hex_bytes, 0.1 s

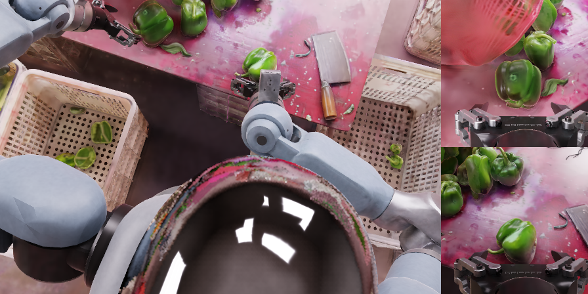R 103 983 374, 5 77 64, 100 0 -8, 104. L -227 973 509, 37 87 33, 66 0 -75, 103. Camera 1431, 0 98 20, 100 0 0

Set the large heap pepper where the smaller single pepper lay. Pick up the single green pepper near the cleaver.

80D7E9895800800800000803801881800800800000
